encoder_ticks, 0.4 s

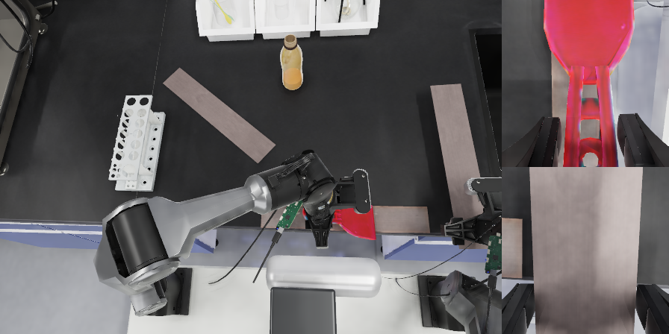R joints -26 53 -21 8 52 -33, 135 -336 61, 23 2 -97, 7 -100 0, 64. L joints -62 106 -77 -7 60 29, 155 -45 87, -3 -13 -99, -100 -2 3, 35. Camera -20 -9 834, 34 14 -93, 4 -99 -14
1750,2655,1810,2137,2637,1675,64,1340,3254,1174,1968,2730,2381,35

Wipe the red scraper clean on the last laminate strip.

1750,2655,1810,2137,2637,1675,24,1333,3231,1163,1985,2735,2371,0
